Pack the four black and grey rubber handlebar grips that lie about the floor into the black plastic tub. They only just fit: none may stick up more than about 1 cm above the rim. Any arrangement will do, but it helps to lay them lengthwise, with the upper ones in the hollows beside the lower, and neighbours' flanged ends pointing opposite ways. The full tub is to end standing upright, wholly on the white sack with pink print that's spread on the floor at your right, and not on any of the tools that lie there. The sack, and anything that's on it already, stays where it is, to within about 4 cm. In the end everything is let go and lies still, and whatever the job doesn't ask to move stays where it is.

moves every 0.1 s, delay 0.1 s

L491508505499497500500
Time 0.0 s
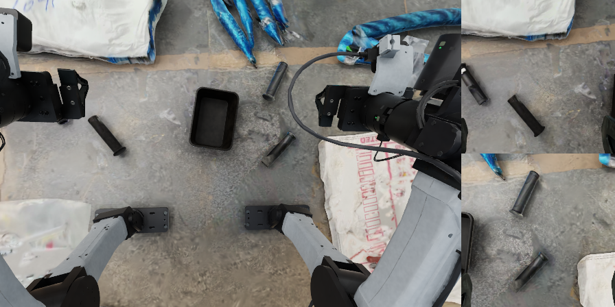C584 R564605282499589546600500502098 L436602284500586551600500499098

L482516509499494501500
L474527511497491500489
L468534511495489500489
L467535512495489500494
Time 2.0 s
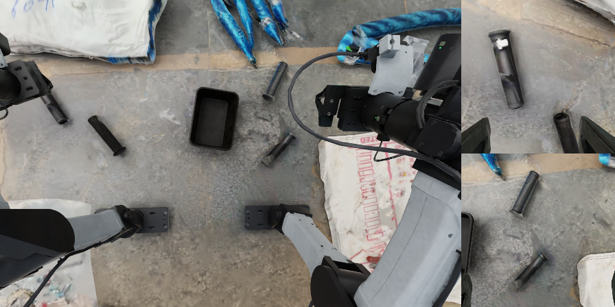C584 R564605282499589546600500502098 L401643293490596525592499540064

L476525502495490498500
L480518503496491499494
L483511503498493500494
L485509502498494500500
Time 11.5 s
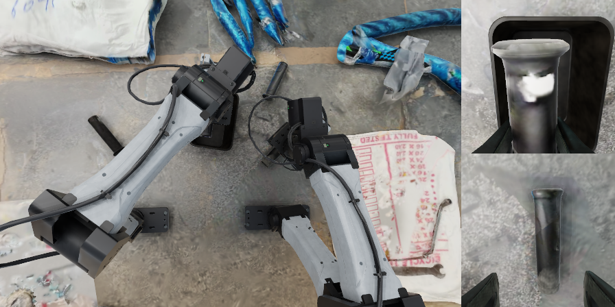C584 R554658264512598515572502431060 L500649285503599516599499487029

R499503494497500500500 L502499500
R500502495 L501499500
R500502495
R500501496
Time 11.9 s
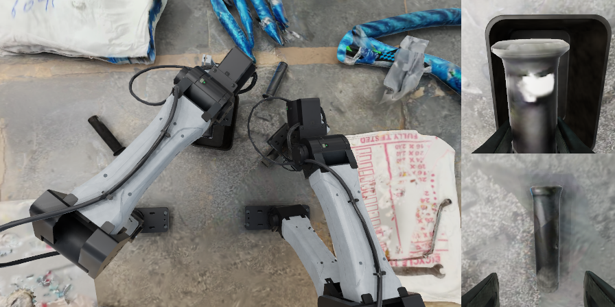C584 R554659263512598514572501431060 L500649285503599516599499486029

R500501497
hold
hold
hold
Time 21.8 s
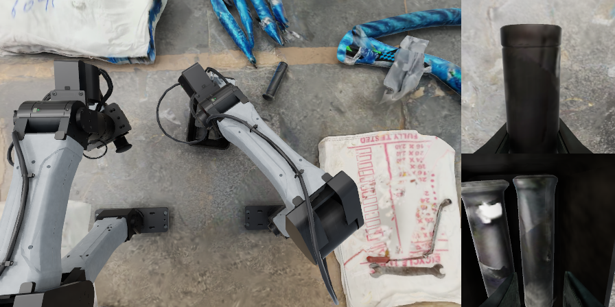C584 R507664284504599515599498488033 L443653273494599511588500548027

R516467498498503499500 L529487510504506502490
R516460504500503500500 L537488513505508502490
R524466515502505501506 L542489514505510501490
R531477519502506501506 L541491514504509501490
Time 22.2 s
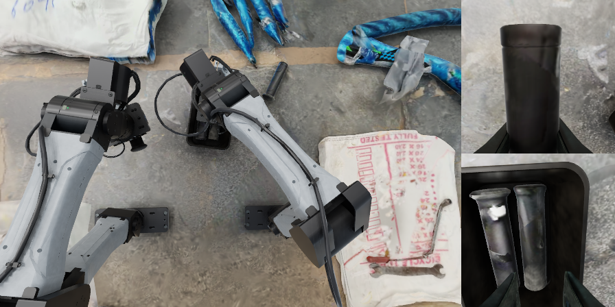C584 R509655286504599515599498486034 L454651274495599512593500538027

R537488522501506501500 L541491514504509501490
R526494514500504500500 L528491513504505501490
R524497515500503500505 L529490512505505501490
R526501517500503500505 L532490513505506501490
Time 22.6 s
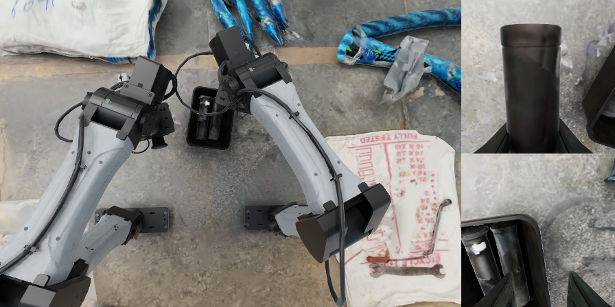C584 R520651294504598517597500477039 L467651276497599513597500525027

R532505522499505500500 L541490514505509501490
R525506517499504500500 L531491512504507500490
R524507518499503500505 L530491511504507500490
R525507519499503500505 L533491512504507500490
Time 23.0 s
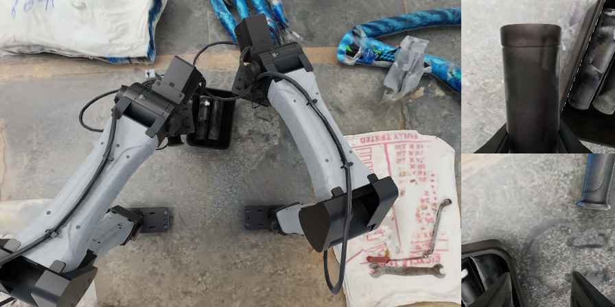C584 R529652299505599516596500471043 L478650277498599513599500515027

R531508524499505500500 L543491514504510500490
R525507518499504500500 L533492510504508500490
R524507518500504500506 L531492510504507500490
R522506518500503500506 L531491510504507499490
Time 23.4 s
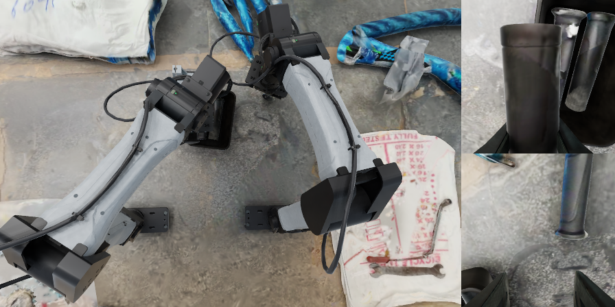C584 R538654305506599515594500465048 L489650279499599514600500504027

R523506520500503500500 L535490512504508499490
R524506519499504500500 L534492509503509499490
R520506515499503500500 L527493507503507500490
R515505512499502500500 L522493506503506500490
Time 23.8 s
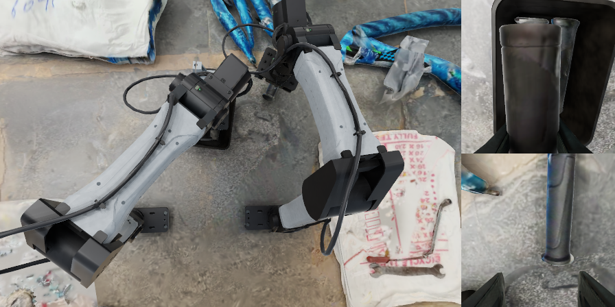C584 R545656311507599515592499461052 L498649281501599515600500496027

R512504508 L519493505502505500490
R510504507499501500500 L516492505502505500490
R509504506 L514492505503504500490
R508504506499502501500 L513493504503504500490
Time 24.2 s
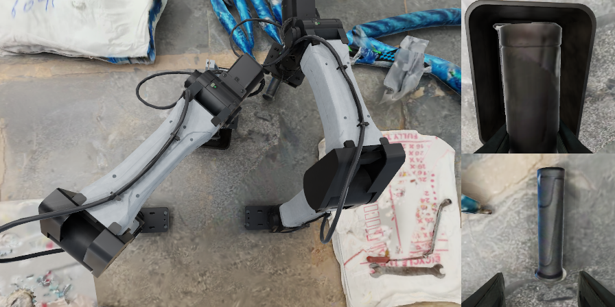C584 R549656314507599515591499460052 L503649282501599515600500491027

R508504506 L513493504502504500490
R508504506 L513494505502504500490
R506504504 L511494505503503499490
R503503501 L508494503503502499490
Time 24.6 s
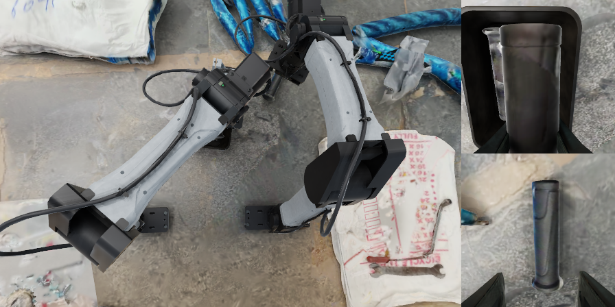C584 R551657316507599515591500458052 L506649283501599515599500488027

R502503500 L507493503503501499490
R501502500 L506493503
R501503500 L506493503
R501502500 L506493503
R501502500 L505494503
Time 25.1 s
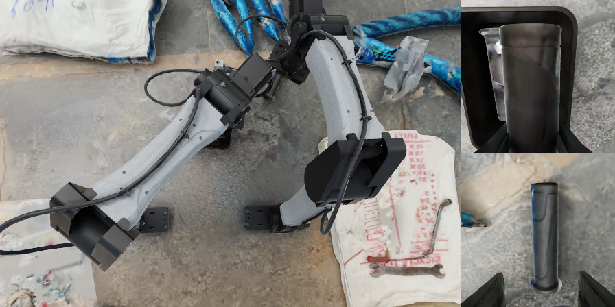C584 R551657316507599515591500458052 L507649283502599515599500487027

R501502500 L503496503
L500498503
L499499502
hold
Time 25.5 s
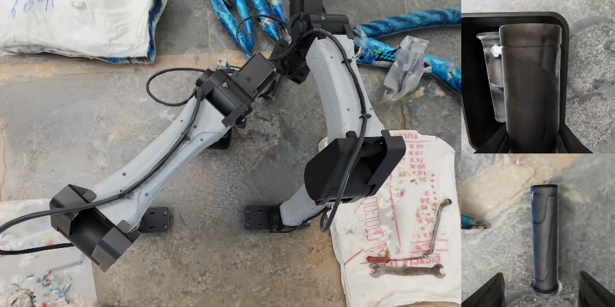C584 R552658317507599515591500458052 L508648283503599517599500487027

hold
hold
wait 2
R501511505503501500500 L503509502501500499490
R503522510505501500500 L506517503502500497490
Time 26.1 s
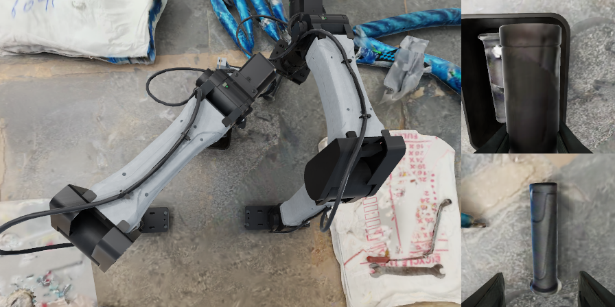C584 R552658316507599514591500458052 L508648283502598517599500487027

R504536509504501500500 L505527500502500498490
R504546506503501500500 L503534496
R503541505 L503527496
R501536502502500500500 L503527498
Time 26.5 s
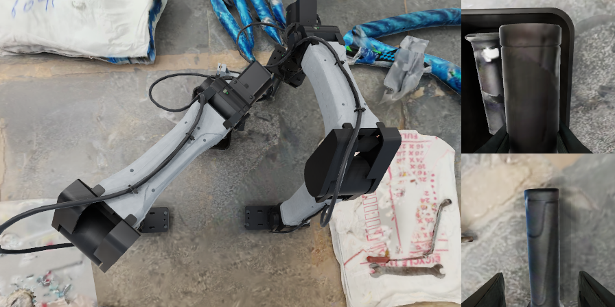C584 R553667317507599515590500457052 L509655283503598518599500486027

R500531502502500500500 L502530498
R500526500501500500500 L500533497500499499490
R500523498 L500531496499500500490
R500518497500500499500 L501524498
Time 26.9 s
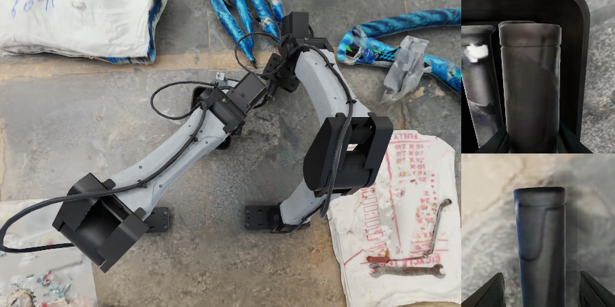C584 R553676317507599515590500457052 L508663282503598518599499486027

R500514497 L500519497499500501490
R500510497499500500500 L499515496
R501508496 L498513495
R501505494498500499465 L496512494
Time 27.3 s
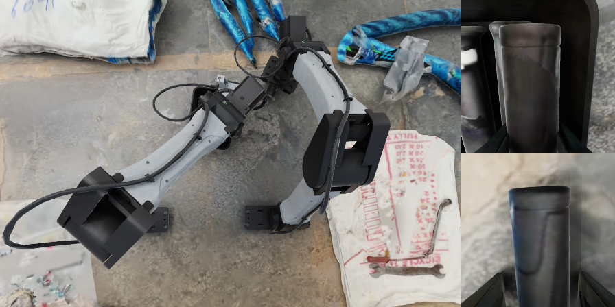C584 R553679317507599515590500457052 L509667282504598519599499486027

R500502493498500499465 L495510494
R500493491497500500480 L494508493497499502514
R501484488496500499485 L493505493497499503508
R501466487495500499485 L491495490496499504505
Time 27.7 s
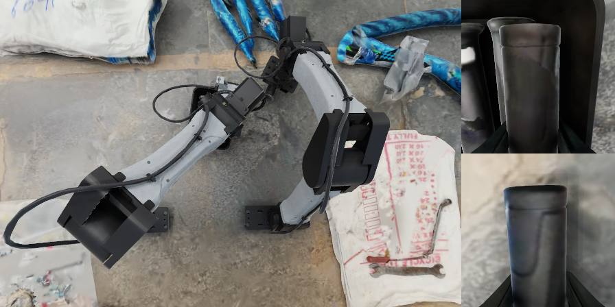C584 R553679316507599513590499457032 L509668282503598518599499486034

R500449489496500499485 L489484488494500504500
R500434494 L488464489495500504500
R499426495502500500490 L489447490496500503500
R488431488503498500490 L478441491498500501500
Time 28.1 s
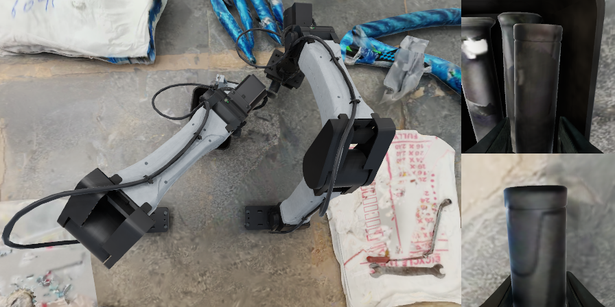C584 R553667316507599509590498457032 L508663281501599516599502486036

R477439482504496500490 L465443490499500499500
R467460475502495500490 L450461488499500500505
R460474474502494500490 L446477488498501501505
R464485477503496500490 L453491487497503501500
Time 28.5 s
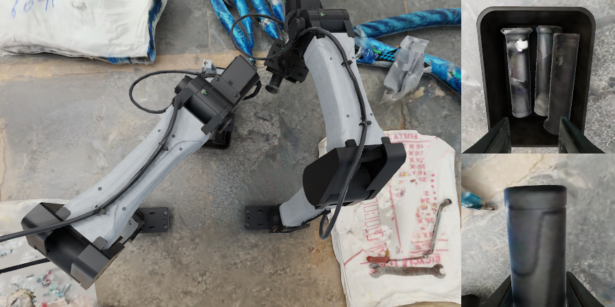C584 R546652313506599513593499462032 L499645282503598520599499489038

R468491474502497500490 L455499485495504501500
R470493474502497499490 L456500485495504500500
R470492476503497499490 L456499485496504500500
R468491476503497499490 L456497485497504499507
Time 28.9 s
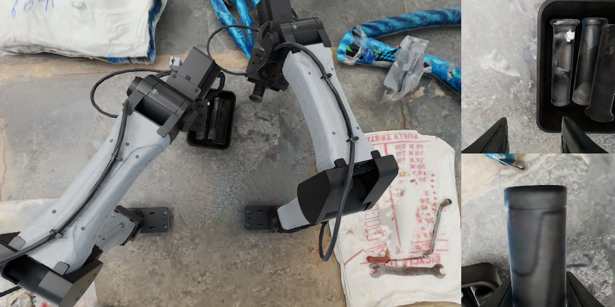C584 R535651306505599512595499470032 L484643281501598519600501490040

R469491476504498499490 L457497485497505499507
R471492477504498499490 L459499485497505499500
R471493476504498499490 L459500485497506499500
R471493477504498500490 L460500485497506499500
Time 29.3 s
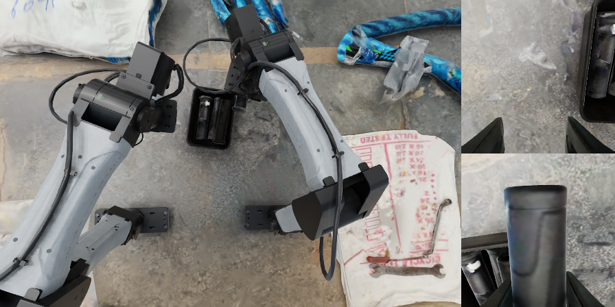C584 R523651299504599512597499477032 L468641279500598520600502491046

R472493478504498500490 L461499486497506498500
R472493478504498500490 L462499487497506498507
R474493480504499500490 L466500487497506498507
R478493482504499499490 L472501486497507498500
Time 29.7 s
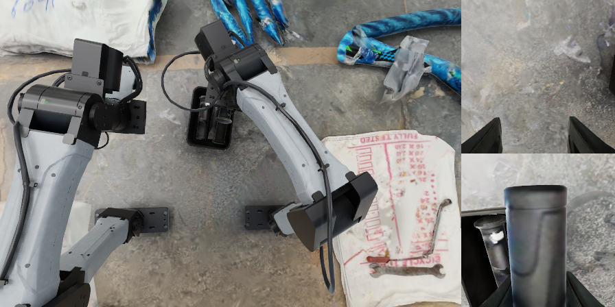C584 R512651292503599513599500483032 L453640278499598520600503492051

R484493485504500499490 L479502487498507497500
R489493487504501499490 L485502488498507497500
R493493490504501499490 L489502489498506497500
R495493491503501499490 L492502490498505497500
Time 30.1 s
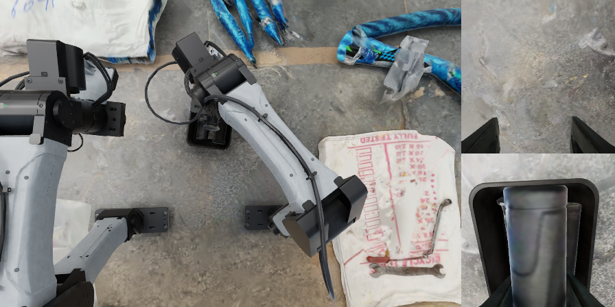C584 R504651288502599513599500487032 L444639277498598519599503490052

R496493492503501499490 L494502491498504496500
R497493493503502499490 L496502492499504496500
R497493493503501499490 L497501493499503496500
R497493494504501499490 L498501493499503496500
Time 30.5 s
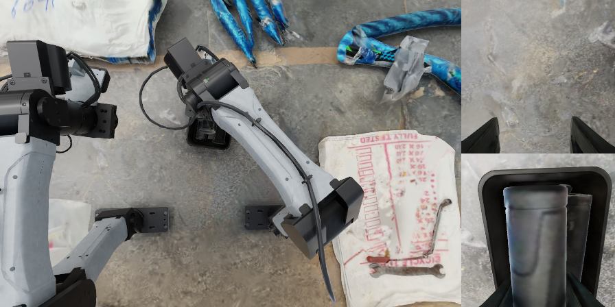C584 R502651286502599513599500488032 L440639276499598518599503489052

R496493494504501499490 L497500493500503496500
R498493496504501499490 L500500494500503497500
R501493497503502500490 L502500495500502497500
R503493499503502500490 L505500495500502497500
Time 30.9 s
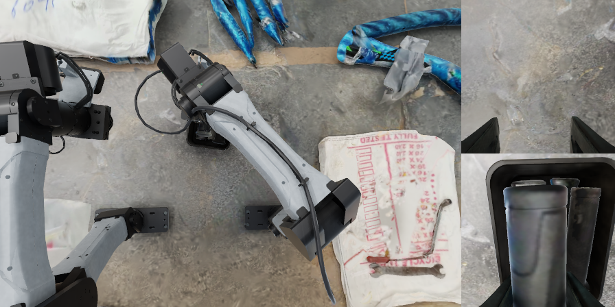C584 R500651285502599514599499489032 L438639275499598518599503488052

R503493499503502500490 L505500495500502496500
R503493499503502500490 L505500496500502496500
R503493499503502500490 L505500496500502496500
R503493499503502500490 L505500496500501497500
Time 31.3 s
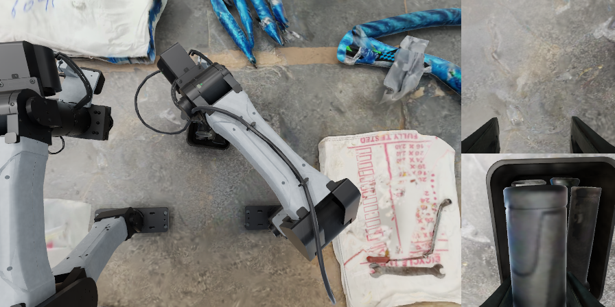C584 R500650285502599514599499489033 L438639275500598517599502487052

R503494499503501500490 L504501497
R502497499 L502502497
R502501498 L501503498
R500504499 L500502499
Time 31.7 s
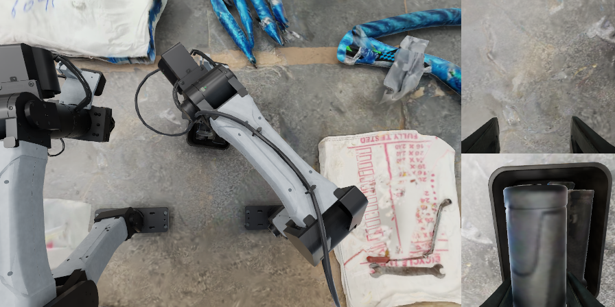C584 R501648285502599517599500487033 L439639275502598518599500486052

R500503499
hold
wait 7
R497510502501500501490
R495519504502500502490
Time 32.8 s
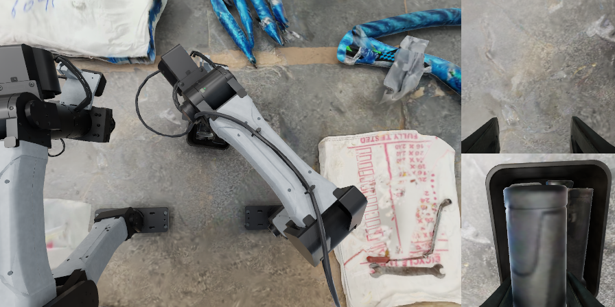C584 R501649284502599517599500487033 L439639274503598518599500486052

R495529502502499502490
R495532502503499502490
R495533502503499502490
R496531503503500502490
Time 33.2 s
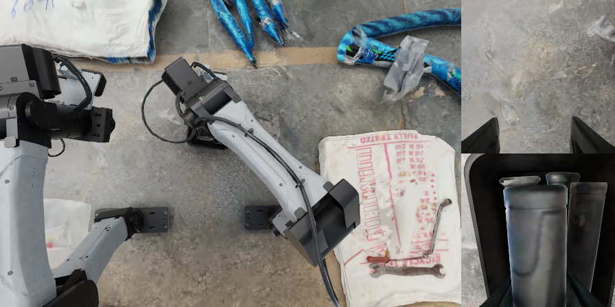C584 R501659283503599516599499488033 L439639274503598518599500486052

R496528504502500502490
R497526504
R498521503501500501490
R499517502500500500490
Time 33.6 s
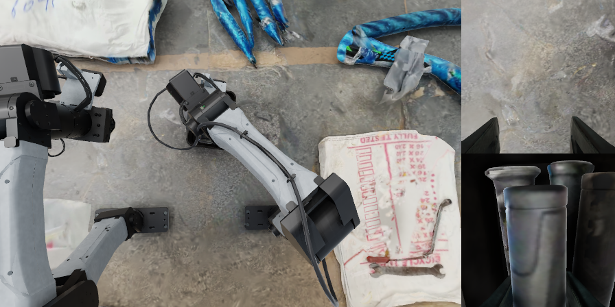C584 R501667282502598517599500489033 L439639274503598518599500486052

R499513502
R499511502
R500510501498500499490
R501508500
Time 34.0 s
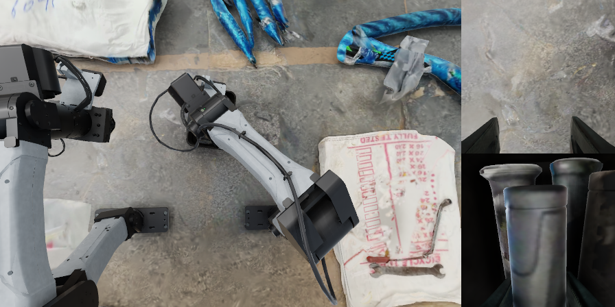C584 R501669282501598518599501489033 L439639274503598518599500486052

R502506499497500498514
R502504498497500498508
R503493497497500497505
R505483496496501497500
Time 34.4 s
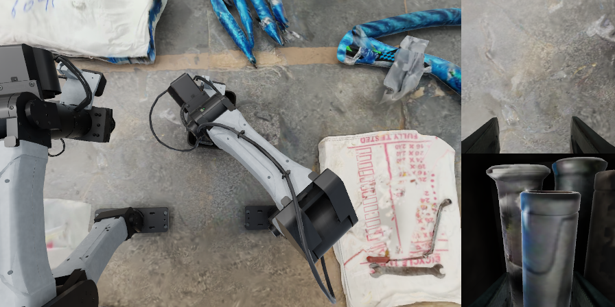C584 R501670282501598518599501489041 L439639274503598518599500486052

R503464498497500497500
R501449500498500499500
R490443503499500498500
R482442504499500496500
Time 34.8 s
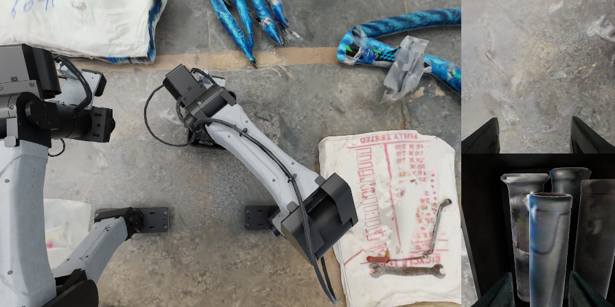C584 R500660284502599517599500489040 L439639274503598518599500486052

R482462501498501495494
R489489497495501492494
R500510493493502490500
R501511495494502491500
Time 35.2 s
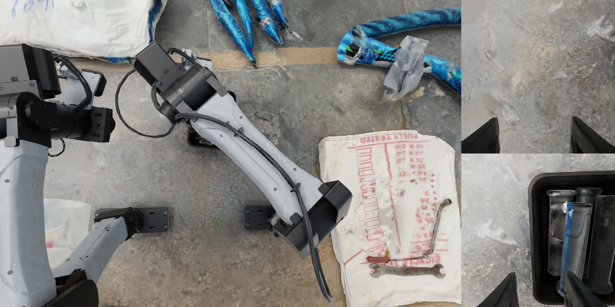C584 R492647286501598520600501490035 L439639274503598518599500486052

R497505499496502494500
R494500502498502496500
R493500503499502497500
R495502502498501496500
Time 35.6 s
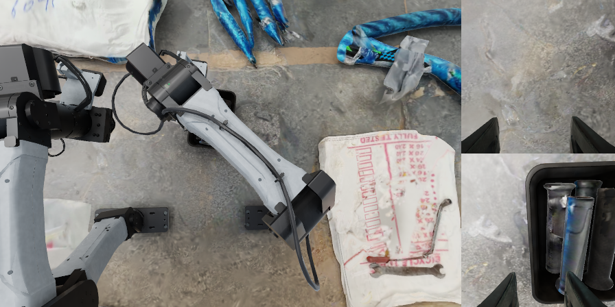C584 R490648286506598517599496489035 L439639274503598518599500486052

R498503501498501496500
R500503501498501497500
R502503500498501497500
R502502500498501498500
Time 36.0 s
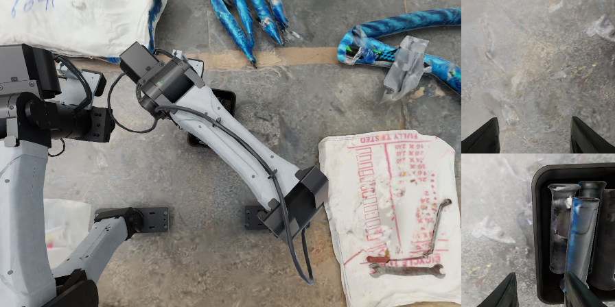C584 R489648286507598517599495489035 L439639274503598518599500486052

R501502500
R501503500
R501502501
R501502500
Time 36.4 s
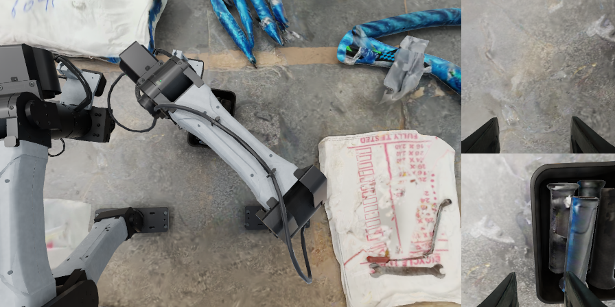C584 R489648286508598516599494489035 L439639274503598518599500486052

hold
hold
hold
hold
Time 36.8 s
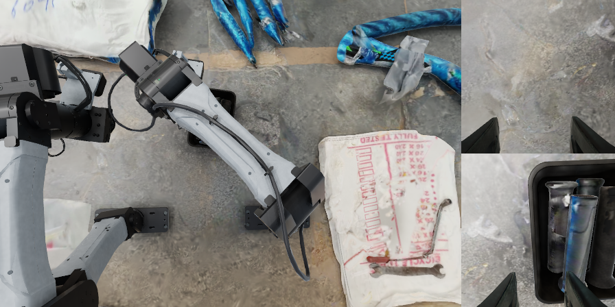C584 R489649286509598515599493489035 L439639274503598518599500486052

hold
R497511504502500501500
R494523506503499503500
R495534505503499502500
R497541503502498502500
R497537503502498502500
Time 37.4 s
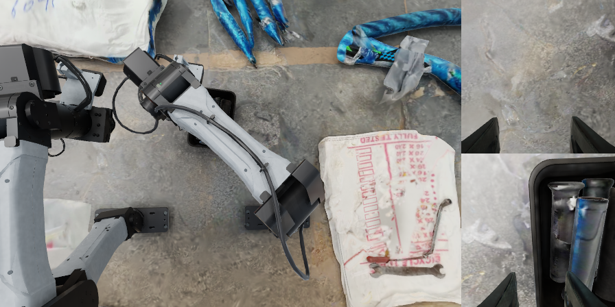C584 R489655286509598515599492488035 L439639274503598518599500486052

R496535504502499502500
R497533504502499502500
R498533502
R500528500501499500500
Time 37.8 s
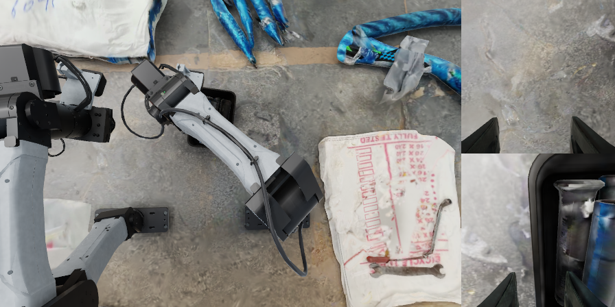C584 R490665286509598516599493488035 L439639274503598518599500486052

R500522500
R500515501500499500500
R501513499
R502510498
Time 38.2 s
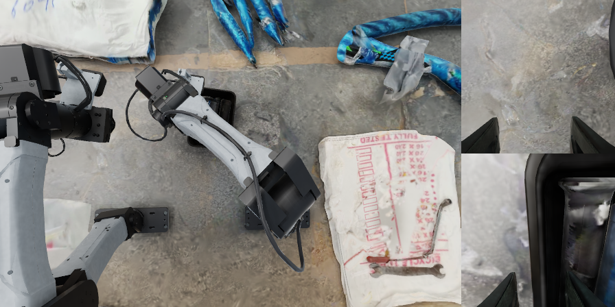C584 R490670286509598516599493488035 L439639274503598518599500486052

R503508497
R504506496498499499465
R505504495498499498465
R507497493497499495486
